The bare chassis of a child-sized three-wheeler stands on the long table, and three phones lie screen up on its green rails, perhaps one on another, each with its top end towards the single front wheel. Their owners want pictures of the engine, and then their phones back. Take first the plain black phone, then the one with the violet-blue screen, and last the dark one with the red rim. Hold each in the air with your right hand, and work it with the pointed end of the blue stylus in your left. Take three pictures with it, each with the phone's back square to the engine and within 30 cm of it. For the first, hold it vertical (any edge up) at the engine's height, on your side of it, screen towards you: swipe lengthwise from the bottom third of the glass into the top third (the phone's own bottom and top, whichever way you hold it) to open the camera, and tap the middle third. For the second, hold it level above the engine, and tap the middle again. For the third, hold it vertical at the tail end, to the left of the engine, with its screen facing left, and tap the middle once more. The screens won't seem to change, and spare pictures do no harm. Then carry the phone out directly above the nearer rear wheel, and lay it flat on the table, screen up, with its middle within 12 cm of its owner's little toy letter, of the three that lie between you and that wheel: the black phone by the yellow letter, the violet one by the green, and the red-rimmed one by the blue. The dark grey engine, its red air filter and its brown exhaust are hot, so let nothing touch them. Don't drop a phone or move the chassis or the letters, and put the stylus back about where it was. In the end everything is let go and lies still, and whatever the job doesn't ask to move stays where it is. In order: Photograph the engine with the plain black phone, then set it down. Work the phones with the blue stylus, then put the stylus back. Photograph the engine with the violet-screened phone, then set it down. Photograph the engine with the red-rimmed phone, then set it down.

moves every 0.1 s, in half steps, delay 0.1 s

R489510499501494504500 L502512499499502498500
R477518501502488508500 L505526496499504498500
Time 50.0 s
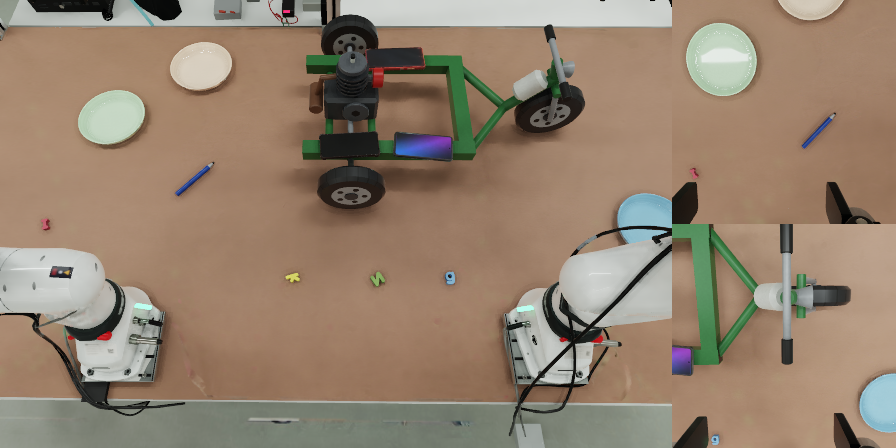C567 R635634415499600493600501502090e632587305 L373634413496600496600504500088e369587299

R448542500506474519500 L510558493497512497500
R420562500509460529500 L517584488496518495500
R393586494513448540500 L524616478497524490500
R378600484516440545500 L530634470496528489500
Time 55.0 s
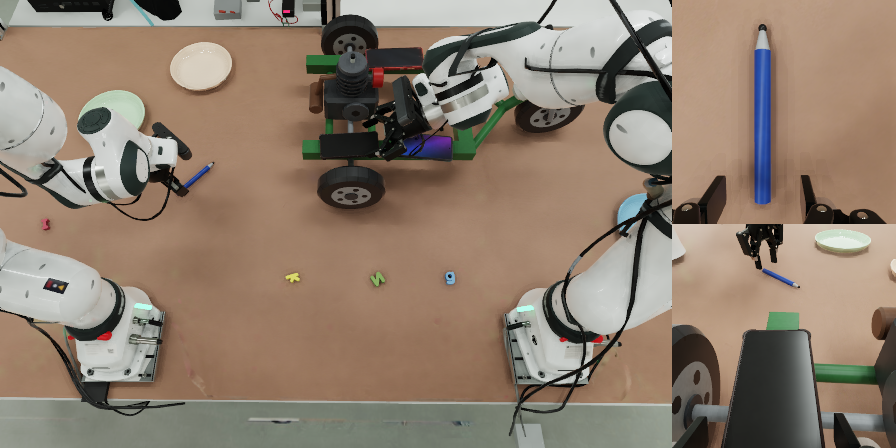C567 R518722398418557494492499600090e610599330 L391752379508599511575501434055e375591315

R490512503 L507520517
R490514503 L505522517
R494510502 L503516518
R496510501 L502516518
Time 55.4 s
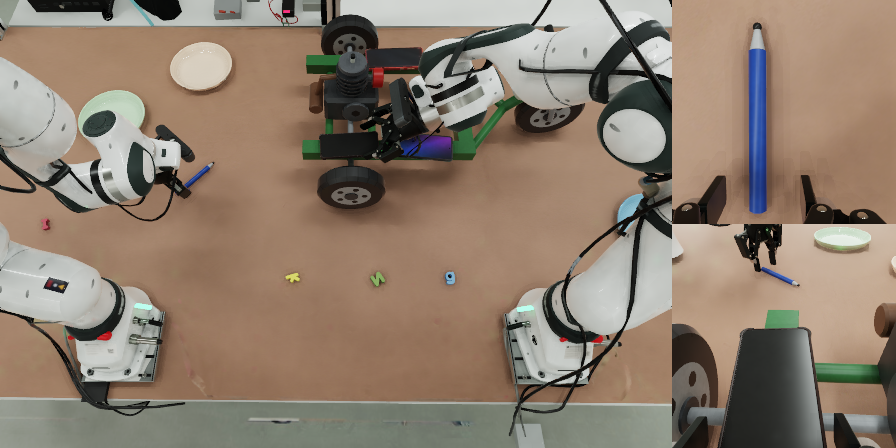C567 R516724398418557494493500600090e609600332 L392754379508599511575501434055e376592318

R499510503 L502514518
R499508503 L503512518
R499508503 L503510518
R499504503 L503508516
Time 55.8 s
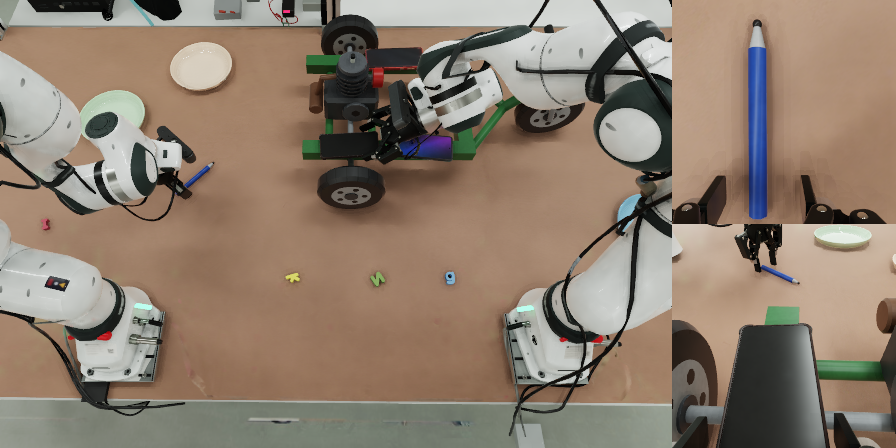C567 R516725398418557494493501600090e609601332 L392755379508599511575501434055e376593320

L503506516
L503504516
L503504516
L502502514
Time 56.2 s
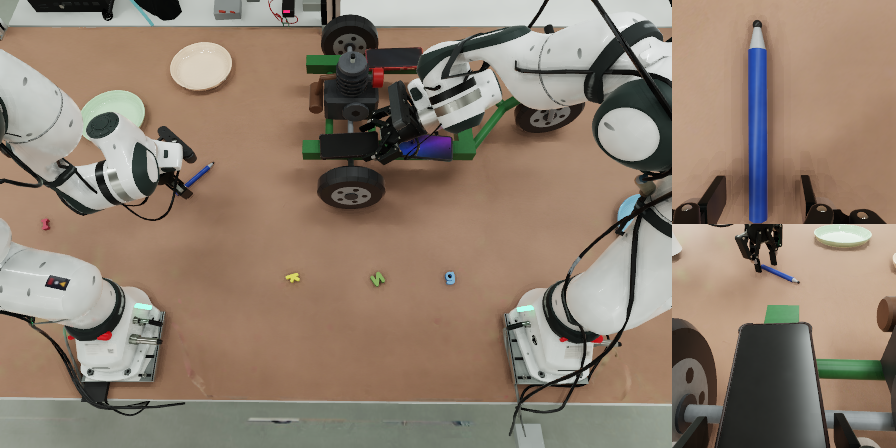C567 R516726398418557494493500600090e609601333 L392756380508599511575501434055e376593322

L502504508
L501502504
hold
hold
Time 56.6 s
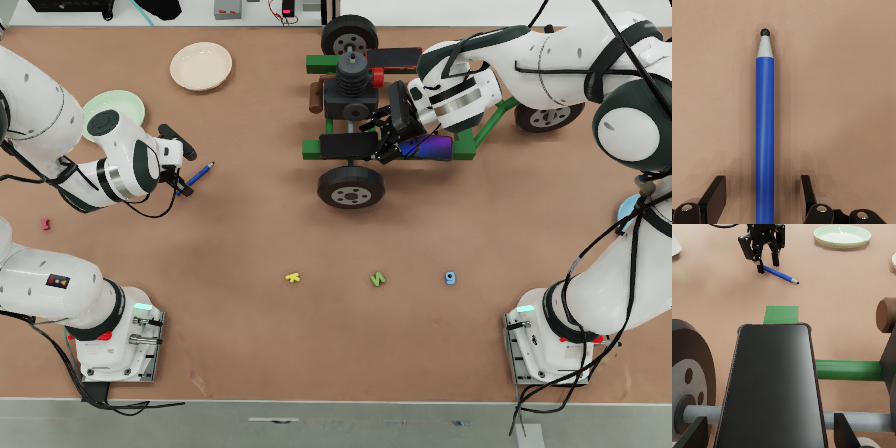C567 R516726398418557494493500600090e609601333 L392757382509599511575501434055e376594323

L501498496
L501498496
L501498496
hold
hold
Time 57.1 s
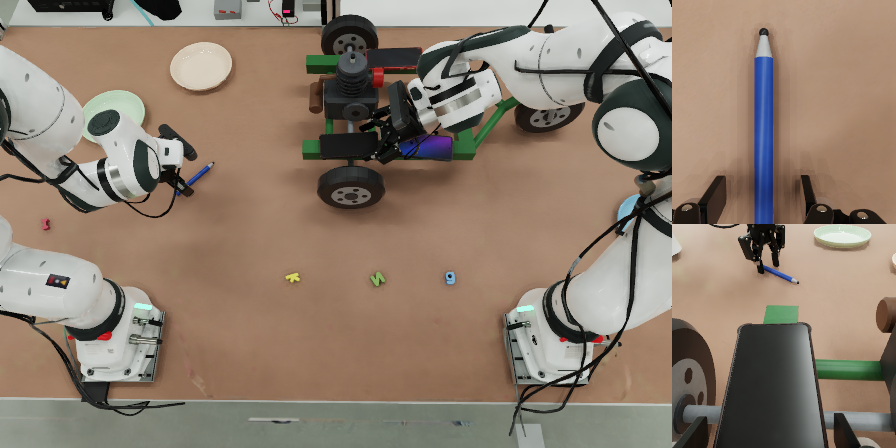C567 R516726398418557494493500600090e609601333 L392757382509599510575500434055e376594323

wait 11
R500500500500500500471 L499496498500500500460
R500500500500500500471 L499496498500500500460
R500500500500500500471 L500496500500500500460
R500500500500500500485 L498496501500500500461
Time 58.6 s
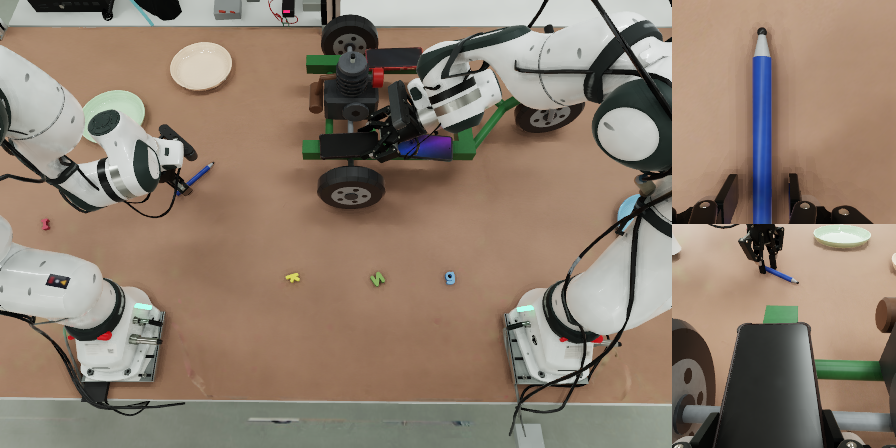C567 R516726398418557494493500600076e609601333 L392757381509599510575500434031e376594323

R499500498500500500485 L498496501500500500475
R499500498500500500485 L498498501501500502486
L497498499501500502487
L499500498501500502487
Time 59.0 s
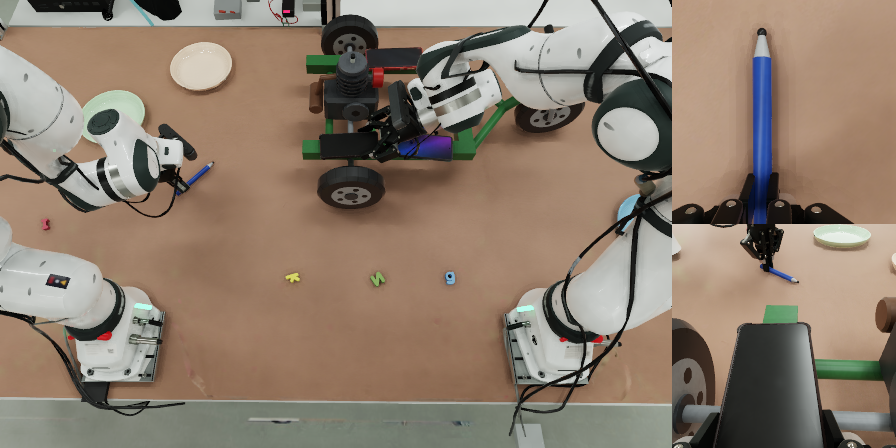C567 R516726398418557494493500600076e609601333 L392756382509599510575500434012e376594323

L503500497500500500487
L503500497
L503500497
hold
hold
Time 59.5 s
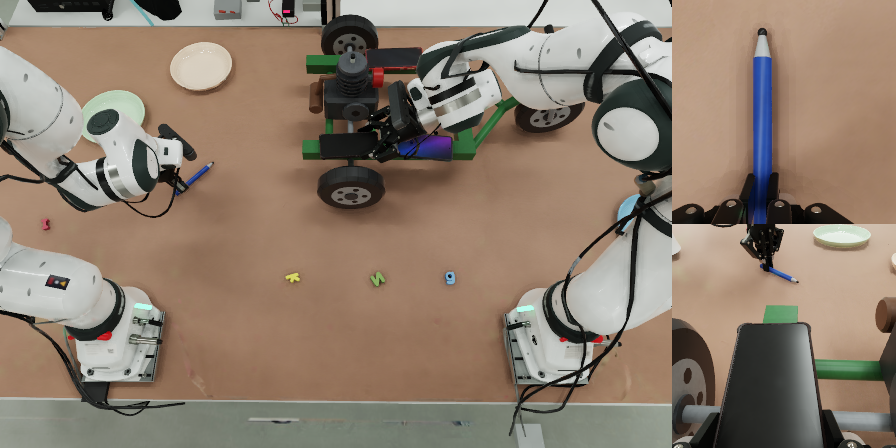C567 R516726398418557494493500600076e609601333 L392756381509599510575500434012e376594323

R502494499 L502492499
R502486499 L501486502
R499468496505496496490 L513474500494498495490
R498450494508494493490 L525462500489496491490
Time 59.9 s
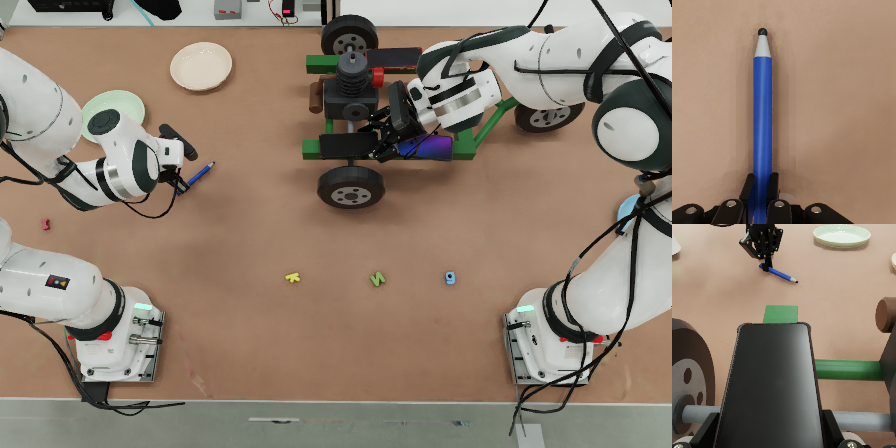C567 R516726398418557495493500600076e609601332 L393756381509599510575500434012e376593321

R495424491518488484490 L562448497476490478490
R494400487526480475490 L594438500469488468490
R489386485534474466490 L632428499462482451490
R484380484540470460490 L659426499456478440490
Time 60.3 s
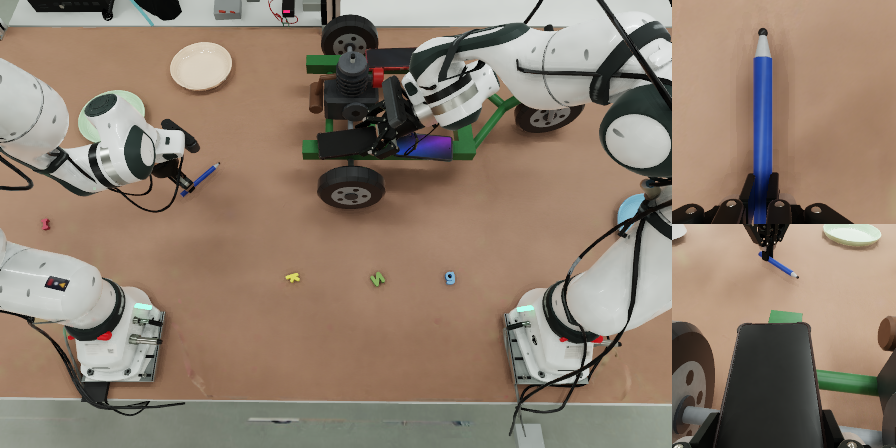C567 R515721399423564494485491599076e609598328 L401749377519598497577484438012e375590314

R484388490546468458490 L673426490457478430490
R487402500548466458490 L678426486458478425490
R493418511548464458490 L672426482461478422490
R496430520548462458490 L665426480465478421490
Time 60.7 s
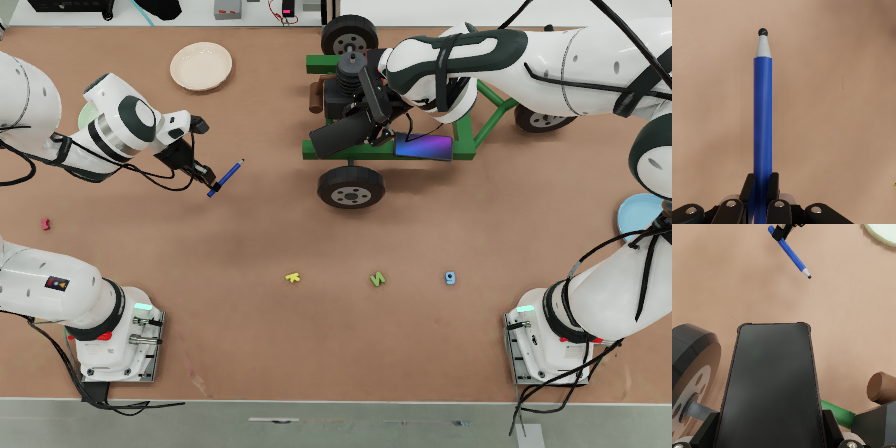C567 R510705397442581499460472587076e610594318 L428735369554581476570441459012e374589311

R498438528547462456490 L662430481467476422490
R500442534547462456490 L658436484467476422490
R502444533549462455490 L658442488465474423490
R501448529550462453490 L658448490463474423490
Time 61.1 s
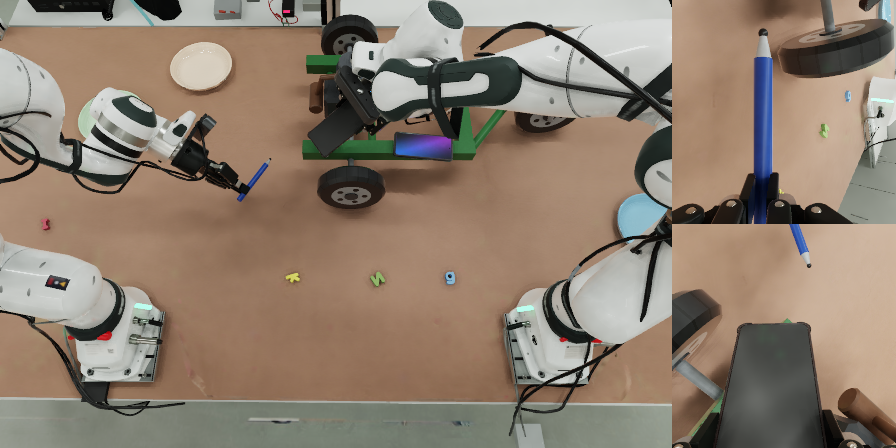C567 R508700400458590509437464569076e609593316 L448723361579553471549415478012e375590313

R502456520549460449490 L657454501462470426490
R502462512550462447490 L659458511462468426490
R501472502548464447490 L655466527463464430490
R497482497545466450490 L651474541465462434490
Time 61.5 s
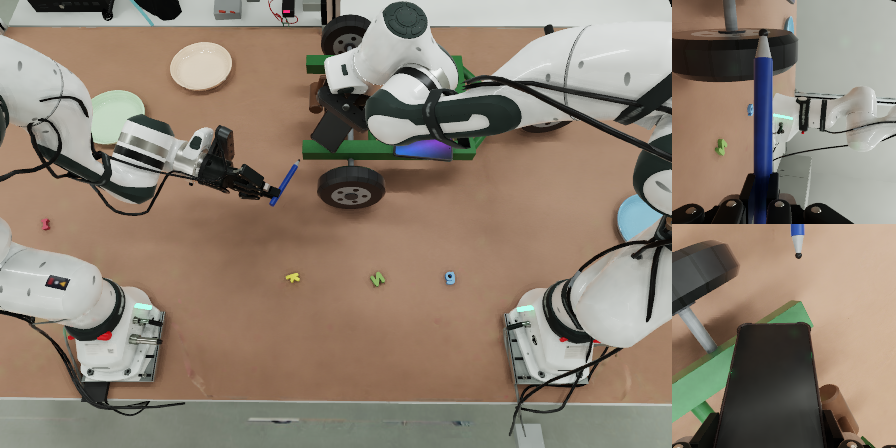C567 R505695400478594527413469538076e607593314 L473709353596510474511401505012e379595325

R498490492539472456490 L630490554468462445490
R498496494535478464490 L613502561473464454490
R503496503527486473490 L586514561481470466490
R505494511521494481490 L565520559488474476490
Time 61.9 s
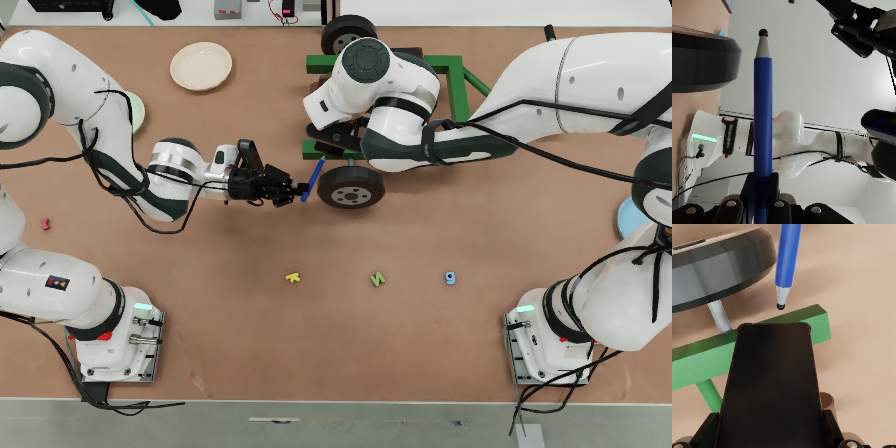C567 R502696394489591539403482517076e605593312 L489703354597482486485404522012e383603337

R511488522515500487490 L543526556496478487490
R513484529512506492490 L528528550500480492490
R514480531511508495490 L523528545501482497490
R514480531511508495490 L519526542501484497490
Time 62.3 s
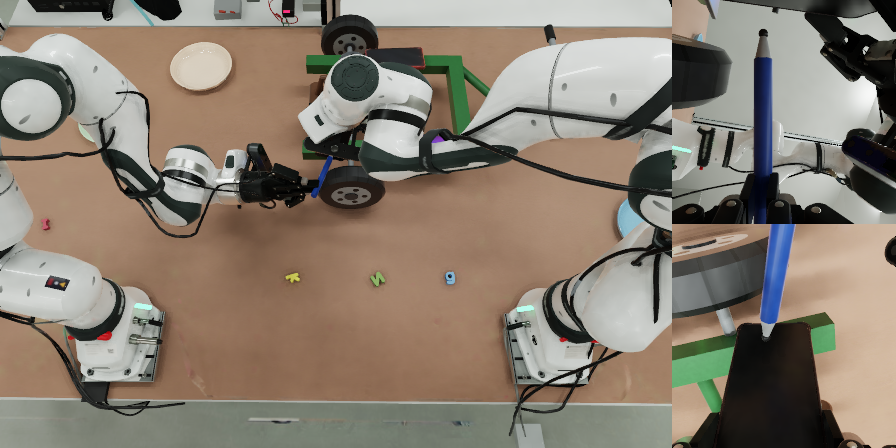C567 R502697393491591541402484514076e604594312 L492703356597477490480405525012e385608343

R515480529511508495490 L519528540504484499490
R515482529510508497490 L518528538504484499490
R510484524508506498490 L516528531502488499490
R507490515506504498490 L514528519500492500490
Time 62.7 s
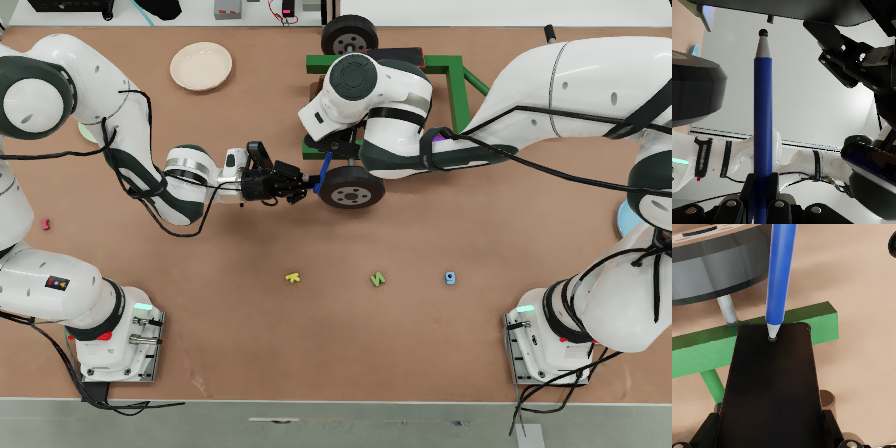C567 R503696396493590543402485515076e604594312 L493703359597476494478405523012e385608344

R504494505 L509524510
L505516503
L500506500
hold
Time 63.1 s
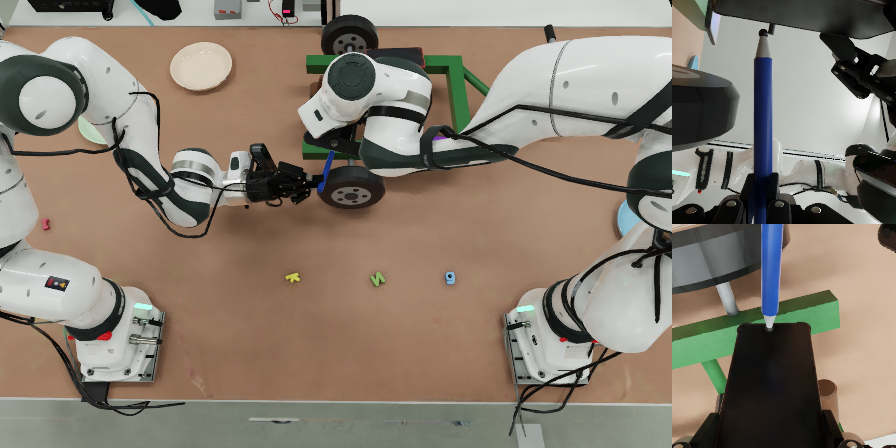C567 R504695397495589545402486517076e604594312 L495707361597475497477405522012e386612347

L497494497
L497494497
L497494497
L497494497
L497492499
L496492499
L496494499
L495494497
L497496497
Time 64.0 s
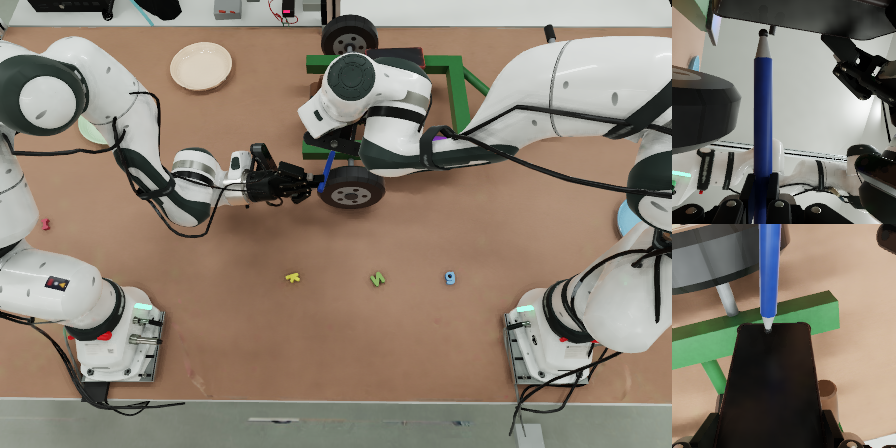C567 R504695397495589545402486517076e604594312 L495706361597476496477405521012e386612347

L496498495
L496500495
L496500495
L497500497
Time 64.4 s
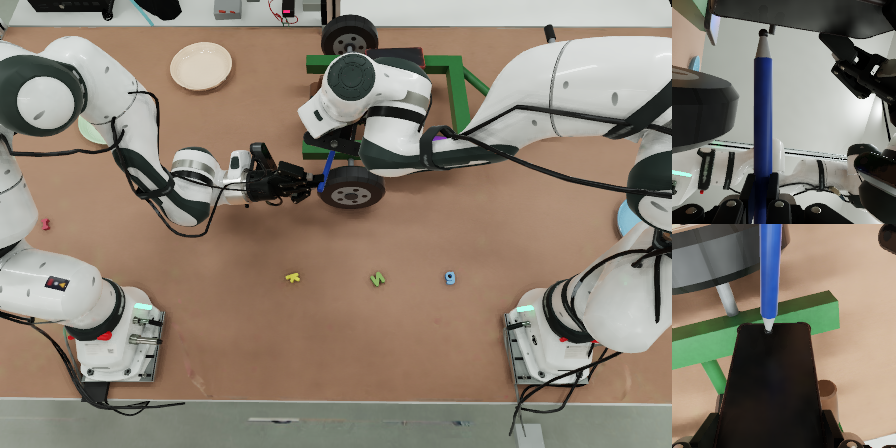C567 R504695397495589545402486517076e604594312 L495706361597476496477405521012e386611346

hold
hold
hold
hold
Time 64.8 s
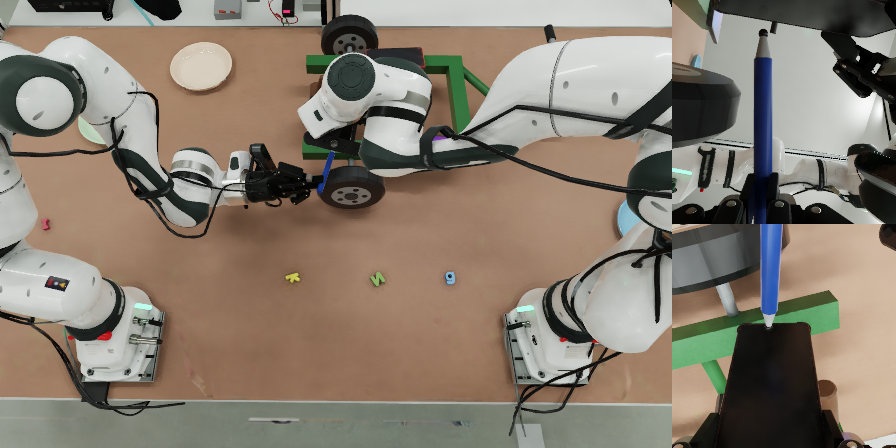C567 R504695397495589545402486517076e604594312 L494706361597476496478405522012e386611346

hold
L498504515
L498510528
L500512540
L503512549
L507512544
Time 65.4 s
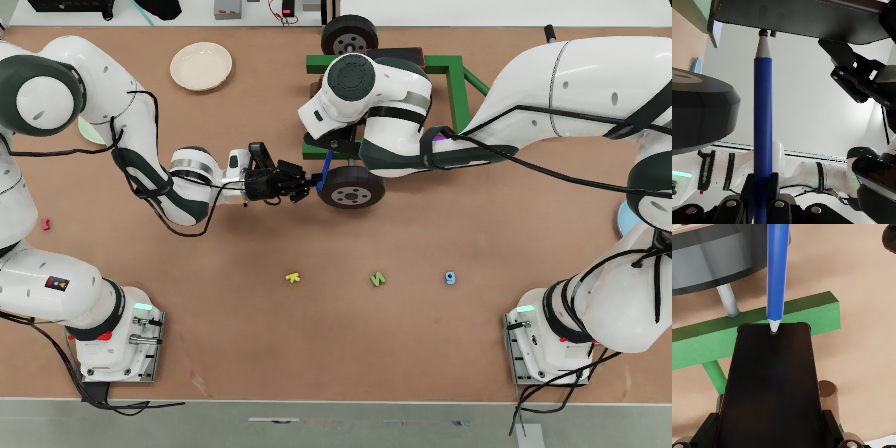C567 R504695397495589545402486517076e604594312 L494706363597477497478405522012e386611346

L509514535
L507512523
R497500497 L507508521
R496500495 L508496518
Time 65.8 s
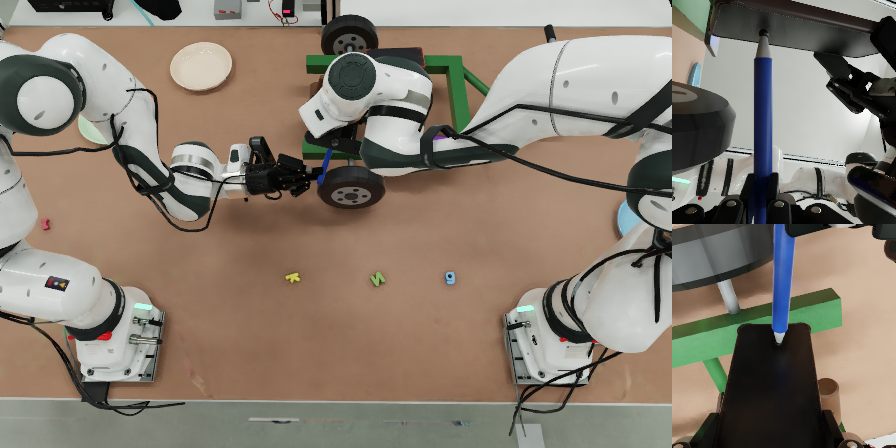C567 R504695398495589546402486517076e604594312 L494706366597477498478405523012e385611346

R496500495 L510484520
R496500495 L513464521
R496500495 L517444522
R496500495 L520430523
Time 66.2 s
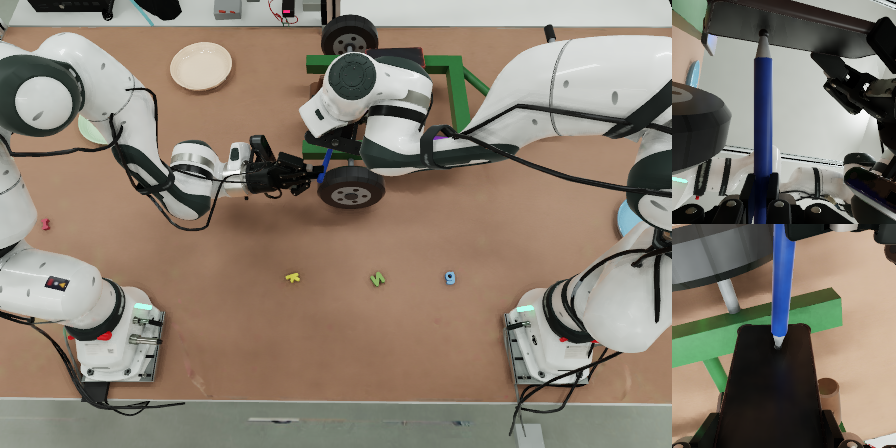C567 R504695398495589546402486517076e604594312 L495703367597476497478405523012e385609344

R496500495 L520422523
R496500495 L515422522
R496500495 L512424524
R498500494 L507434523
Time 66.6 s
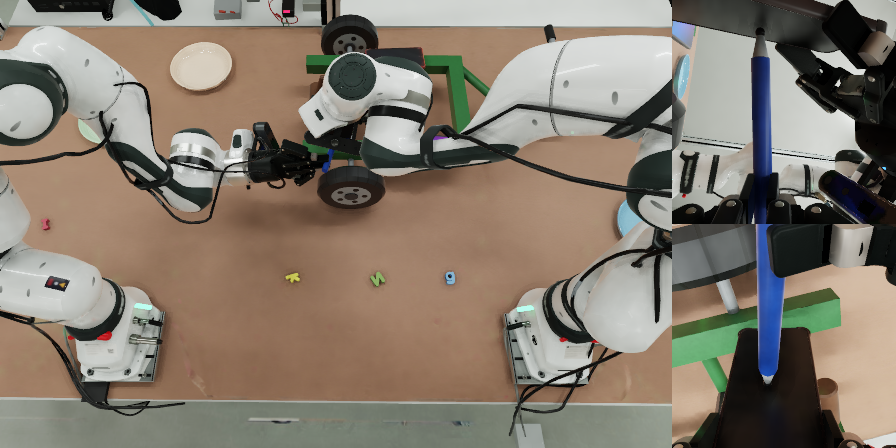C567 R504695398495589546402486516076e604594312 L498694368597476495478405523012e385604338

R499502496 L503442524
R499502496 L501460523
R499502496 L498474521
L494482502
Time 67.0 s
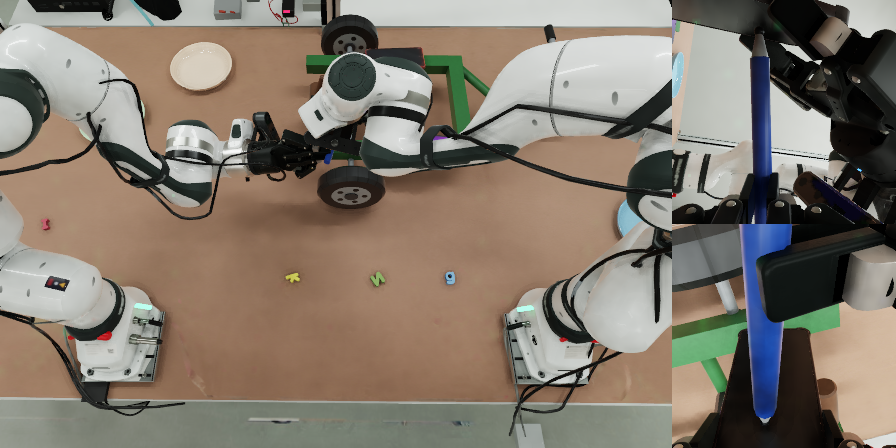C567 R504695397494589546402486516076e604594312 L499686368597477494479405523012e384599332

L492484482
L489496470
R503500503 L486506461
R504498507 L483528472
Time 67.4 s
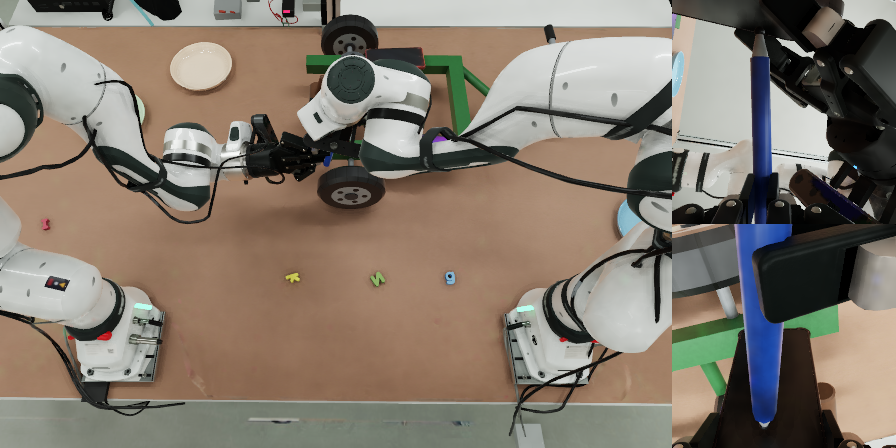C567 R503695396494589545402486515076e603594312 L498686364597478495480405524012e383598330

R504498507 L484544484505496496490
R504498507 L489546505505496494490
R504498507 L493548519504498492490
R504496507 L501540535502498493490
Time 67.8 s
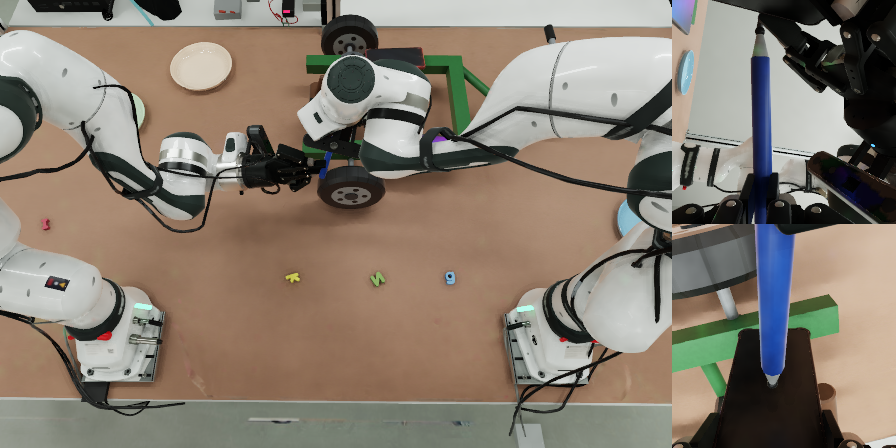C567 R503695396494589545402486516076e603594312 L496691361598480496481405523012e383598330

R502496506 L507532544504500492490
R501496504 L512524545504502492490
L513518542506504492490
L513520536506506492490
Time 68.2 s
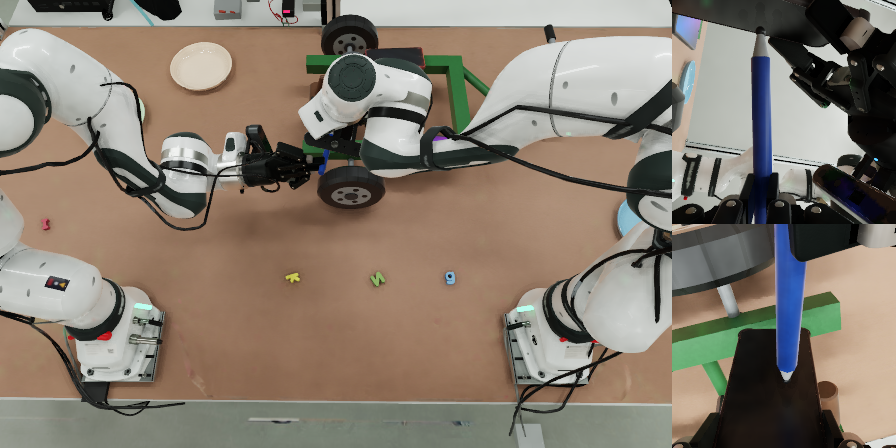C567 R504695397495589545402486517076e604594312 L495693366598479499480405524012e384600333

L512520532504506492490
L511522528505506494490
L510522531503504495490
R495498497 L508522527503504495490
